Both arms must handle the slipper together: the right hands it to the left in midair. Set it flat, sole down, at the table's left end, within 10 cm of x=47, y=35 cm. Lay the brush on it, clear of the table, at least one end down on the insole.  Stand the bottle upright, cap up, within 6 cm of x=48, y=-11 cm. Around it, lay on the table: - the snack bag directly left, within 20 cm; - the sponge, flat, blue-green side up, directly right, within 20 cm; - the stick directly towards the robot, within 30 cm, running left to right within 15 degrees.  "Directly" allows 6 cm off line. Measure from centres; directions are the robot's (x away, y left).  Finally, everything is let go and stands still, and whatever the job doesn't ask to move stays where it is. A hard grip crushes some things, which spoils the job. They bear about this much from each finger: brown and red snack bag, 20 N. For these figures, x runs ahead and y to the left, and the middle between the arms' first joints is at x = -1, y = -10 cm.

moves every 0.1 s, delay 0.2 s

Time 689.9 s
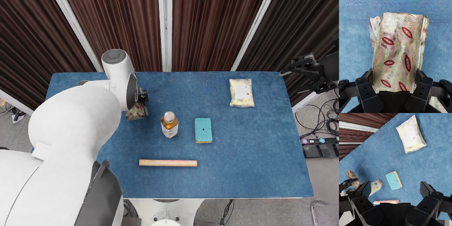C567 R599643337452586516578550462085e585558219 L464702342500600498597500526067e460568250

L500501462
L502504459503499501500
L501501468503498501500
L502505474503498501500
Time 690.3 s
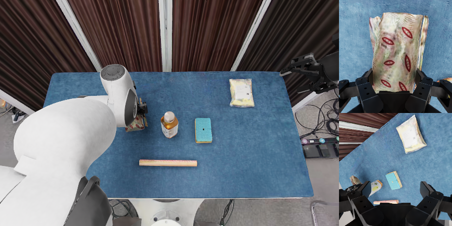C567 R599643337452586516578550462085e585558219 L464704330501600497597500524067e458564245

L502508481503498501500
L503510486503498501500
L503512492503497500500
L504512498503497500500
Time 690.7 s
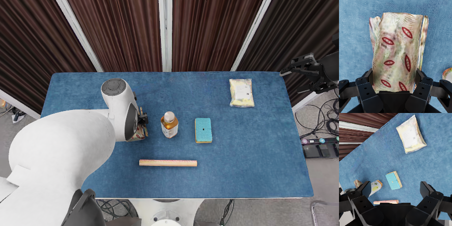C567 R599643337452586516578550462085e585558219 L464707322500600497597501524067e457563242

L503512503503497500500
L501511506503497500500
L499511508503498500500
L499511508503498500500
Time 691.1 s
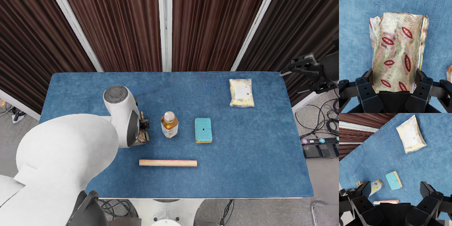C567 R599643337452586516578550462085e585558219 L465711318500600497597501525067e458563243

L499512509
L499512509
L499511509
L500508510
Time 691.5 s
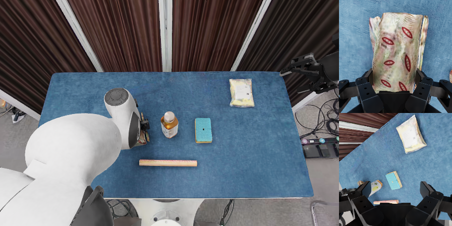C567 R599643337452586516578550462085e585558219 L465713318500600498597500526067e459564244

L500505510
L500503511
L500503511
L500502511
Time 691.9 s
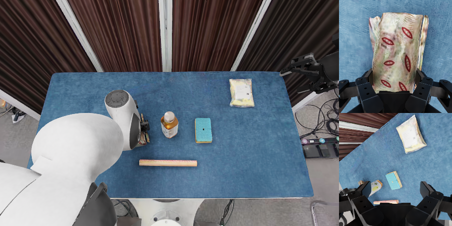C567 R599643337452586516578550462085e585558219 L465716317500600498597500526067e460565245

L500502511
L500502509
L501502507
L501502504
L500502502
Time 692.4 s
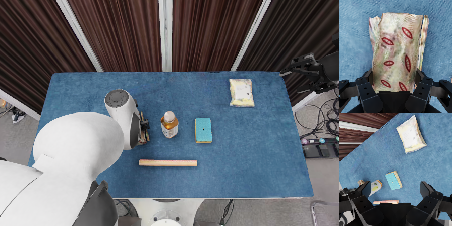C567 R599643337452586516578550462085e585558219 L465716319500600500596500527067e460566246

hold
hold
hold
L499502499500500501518
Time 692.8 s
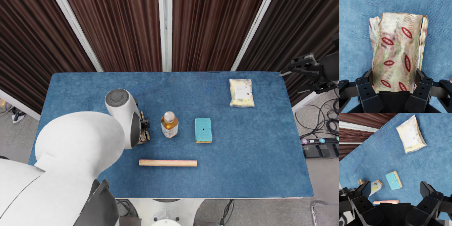C567 R599643337452586516578550462085e585558219 L465716320500600500596500527067e460566247

L499502499500500501518
L500501499500500501515
L501499500500500500506
L502497500
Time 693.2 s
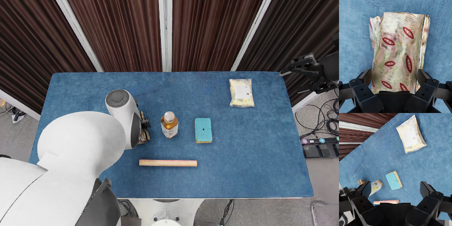C567 R599643337452586516578550462085e585558219 L464717320500600500596500526083e460566247

L502496500
L501496499
L501496498
L501497498
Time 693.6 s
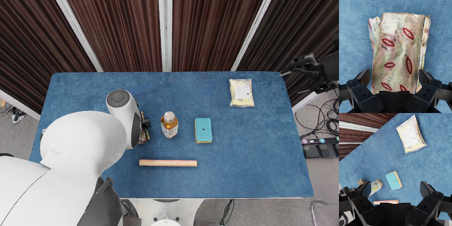C567 R599643337452586516578550462085e585558219 L465717320499600500596500526085e461567247

L501497498
L501497498
L501485498
L500474498
L497454496
L493438493
L486427489
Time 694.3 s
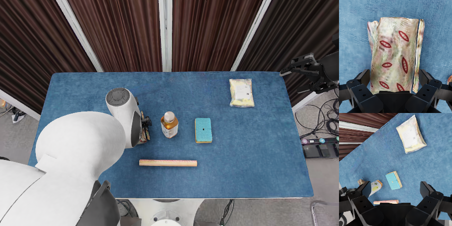C567 R599643337452586516578550462085e585558219 L465713322500600501597500526085e459565245

L480422485
L476424482
L474427480
L477441481
